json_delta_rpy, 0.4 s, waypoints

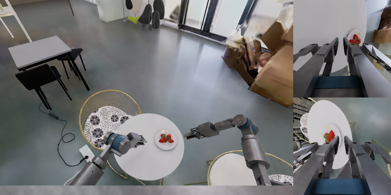R 529 -268 93, 24 49 -84, -21 -82 -53, 16. L 486 23 98, 38 -39 -84, 45 -71 54, 15. Base. Camera 50 -1 940, 71 0 -71, 0 -100 -1

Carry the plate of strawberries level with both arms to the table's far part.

{"right": {"position": {"x": -7.9, "y": 26.0, "z": -31.8}, "rotation": {"roll": 4.0, "pitch": 4.3, "yaw": 0.2}}, "left": {"position": {"x": -2.4, "y": -82.0, "z": -35.9}, "rotation": {"roll": -5.8, "pitch": 3.7, "yaw": 2.2}, "grip": 0.17}, "base": {"forward": -0.2, "left": -0.1, "turn_left": 0.0}}
